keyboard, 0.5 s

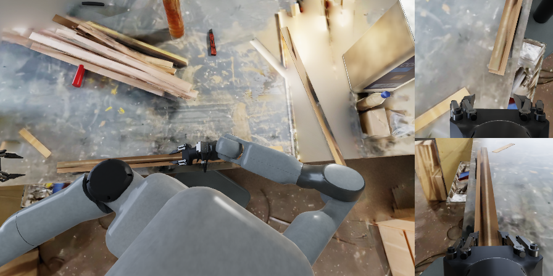R -163 914 147, -80 60 -5, -7 -1 100, 36. L -732 811 98, 20 98 7, 33 0 -94, 72. Camera 972, 0 97 25, 100 0 0

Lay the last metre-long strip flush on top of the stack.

R> a2 f6 s3 x36
